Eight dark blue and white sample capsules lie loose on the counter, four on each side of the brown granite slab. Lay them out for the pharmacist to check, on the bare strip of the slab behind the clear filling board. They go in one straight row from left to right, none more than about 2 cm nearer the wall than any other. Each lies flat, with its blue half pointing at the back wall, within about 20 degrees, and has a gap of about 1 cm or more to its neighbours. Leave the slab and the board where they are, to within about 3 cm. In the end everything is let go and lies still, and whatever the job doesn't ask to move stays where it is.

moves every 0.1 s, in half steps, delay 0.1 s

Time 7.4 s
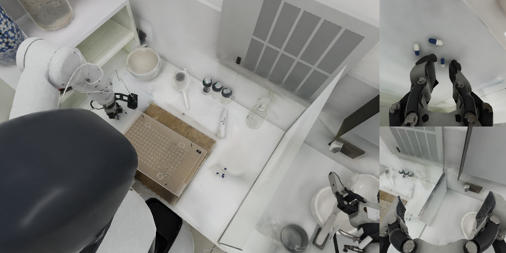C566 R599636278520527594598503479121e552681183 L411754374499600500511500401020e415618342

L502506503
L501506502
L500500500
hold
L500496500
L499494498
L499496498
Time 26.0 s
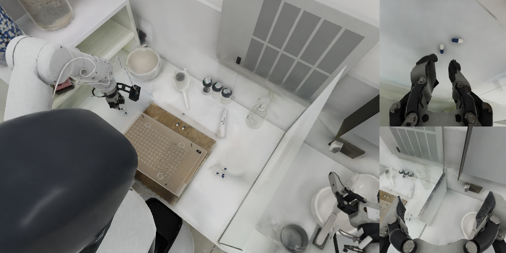C566 R599636278520527594598503479121e552681183 L414747384500600499498499400018e409616343

L520518501
L517522500
L512524499
L507522500
L506518501
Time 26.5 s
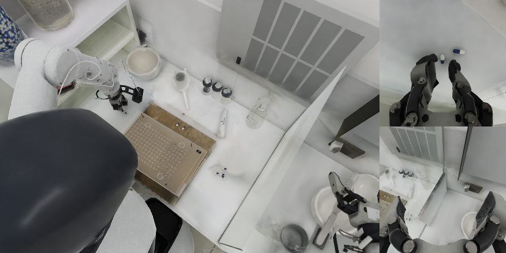C566 R599636278520527594598503479121e552681183 L417752384500600500498500400018e411620344

L506510501500500500482
L506504501500500500482
L506500501502500499491
L506500501
L505500497
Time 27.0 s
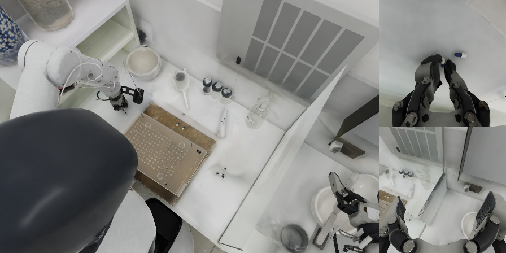C566 R599636278520527594598503479121e552681183 L417754384500600500499500400004e411622345

L504500499
L504494499
L503486501
L502472499
L499462498
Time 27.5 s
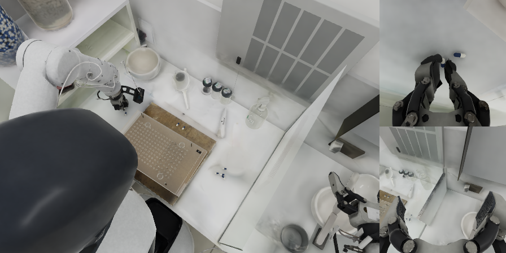C566 R599636278520527594598503479121e552681183 L418752384500600500498500400004e411620344

L496474501
L497490502
L494500499
L496500498
L496500498
L496500501
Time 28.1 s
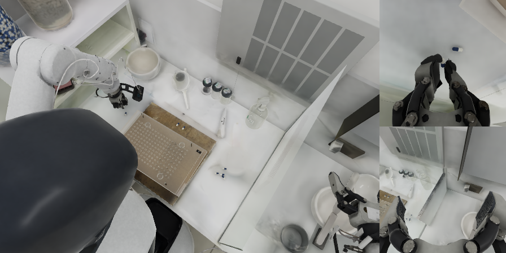C566 R599636278520527594598503479121e552681183 L418748384501600500498500400004e411617343

hold
hold
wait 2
L508496504500508500497
L517494510498518501497
L540488519500536500497
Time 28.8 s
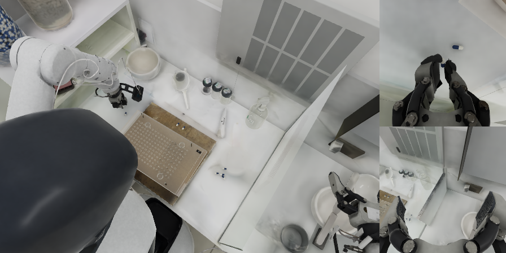C566 R599636278520527594598503479121e552681183 L418748385499600500495500400004e411617343

L556486525502550499497
L570482528501560497497
L572482528499564498497
L578482519499564498497
L582484510501564497497
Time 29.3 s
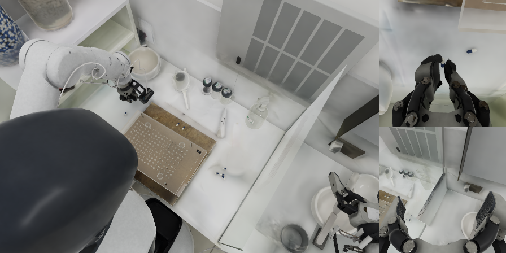C566 R599636278520527594598503479121e552681183 L431743391499600500448499415004e415619342

L583488494498566497497
L581492484499566498497
L579496470501566497497e544500480
L574498459499566498497
L567498452497566499497
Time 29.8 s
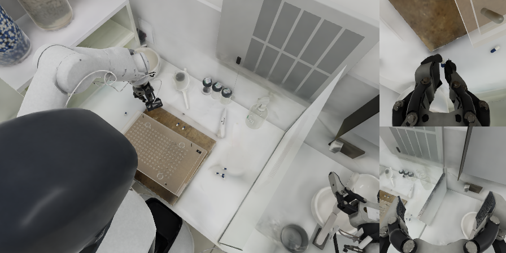C566 R599636278520527594598503479121e552681183 L450741389499600501409500459004e423620339

L566498451499566498497
L567500449499566498497
L566500448497566499497
L566500448497566499497
L566500451499566498497
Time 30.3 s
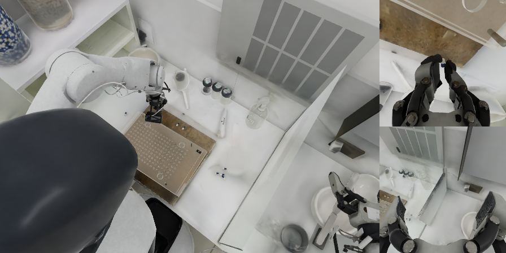C566 R599636278520527594598503479121e552681183 L465741377499600500402499518004e432620333

L568506451499562498497e544508465
L567512449500556500497e542516469
L547526463500534500497
L532536473497512499497
L514534485
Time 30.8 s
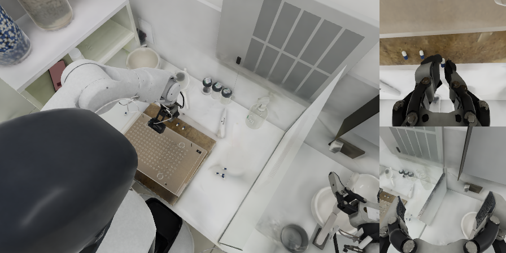C566 R599636278520527594598503479121e552681183 L479744367500600500418500558004e441623327

L506528491
L502516496500500500516
L502506499500500500516
L503500498500500500512e493500507
hold
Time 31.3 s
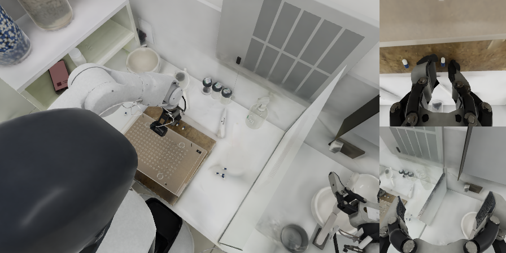C566 R599636278520527594598503479121e552681183 L480748366500600500419500558017e442626328

L504502495
hold
hold
hold
hold
hold
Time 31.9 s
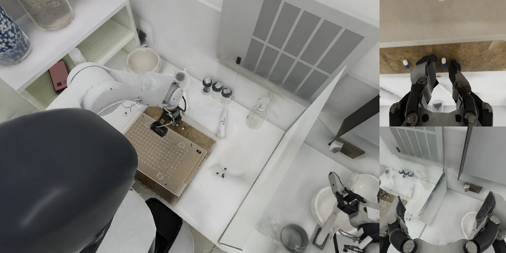C566 R599636278520527594598503479121e552681183 L481749366500600500419500558018e441626328

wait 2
L498492501
L500482500
L490468507
L480460514500496500500
L450468537500488500500
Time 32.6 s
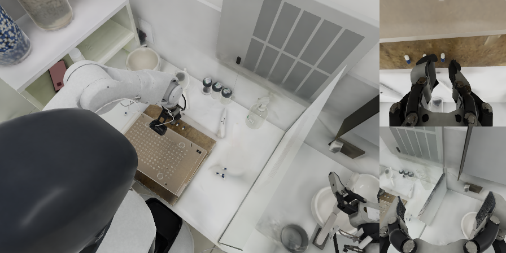C566 R599636278520527594598503479121e552681183 L480744367500600500419500558018e440624329

L425478553500482500500
L407490563498480501500
L409496565500480500500
L404500565500478500500
L406502564500478500500
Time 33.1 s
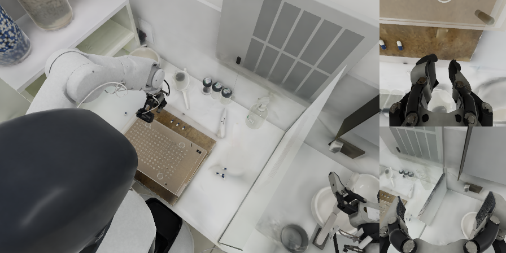C566 R599636278520527594598503479121e552681183 L462741380501600500411501545018e430620334

L400504556499478503500
L398506545499478503500
L395514513500480500500
L392522484500480500500e470482506
L406522455497480502500e481478496
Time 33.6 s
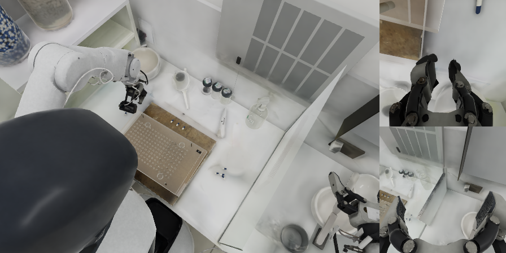C566 R599636278520527594598503479121e552681183 L438743390501600501404500528018e420619340

L420520446498480501500
L445516455498486501500
L462510465498492501500
L484502487
L493500493
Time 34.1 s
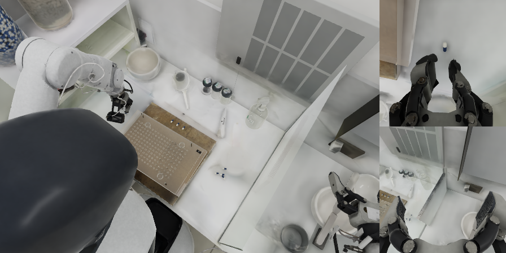C566 R599636278520527594598503479121e552681183 L423747381500600500401500517018e416615340

hold
hold
L497504495
L496508491
L494514485
L494520480
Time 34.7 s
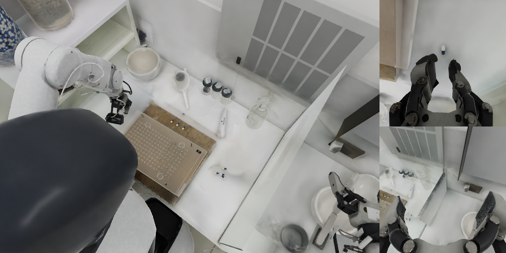C566 R599636278520527594598503479121e552681183 L422748380500600501401500517018e416615340

L496524483
L501526487
L502522492
L502518496
L502510499499500498482
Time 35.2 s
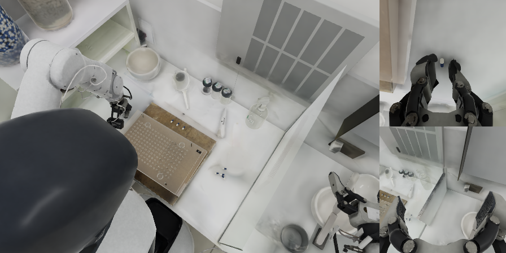C566 R599636278520527594598503479121e552681183 L421753377499600500401499516018e417618341

L503504501499500498482
L501500502500500500491
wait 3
L502494499
L502486499
L500472500
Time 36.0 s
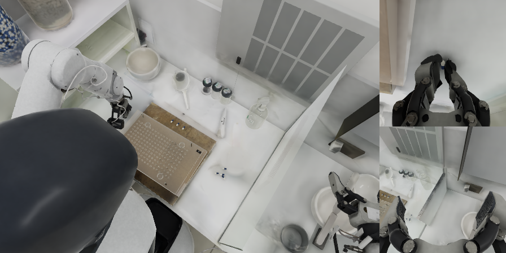C566 R599636278520527594598503479121e552681183 L422753378500600500401500517004e416618342

L497460499
L497472502
L497490502
L496500498
L496500498
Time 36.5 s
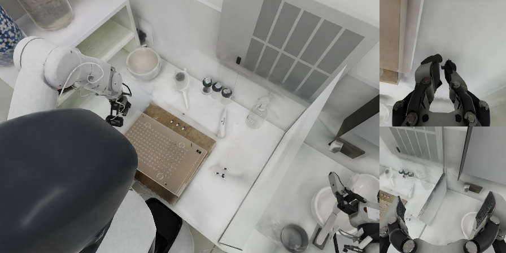C566 R599636278520527594598503479121e552681183 L422748378500600500401500516004e416615340

L494500499
L496498501
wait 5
L508498509500504500497
L518494516499506498497
L540486538499512498497
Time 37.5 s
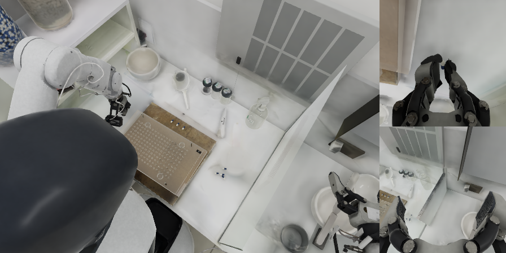C566 R599636278520527594598503479121e552681183 L422747378499600500402499518004e416615339

L558482553501516497497
L578476561503520498497
L587476557502522499497
L602480529502524499497
L608486502501524497497
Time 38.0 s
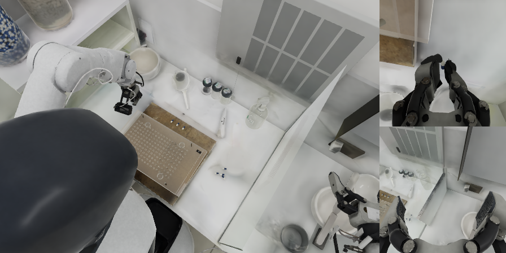C566 R599636278520527594598503479121e552681183 L438742390499600500405499532004e422619339

L604492465499524498497
L595496447502524499497e556498462
L591500435499524498497e557496456
L590500434499524498497
L582510439499518498497
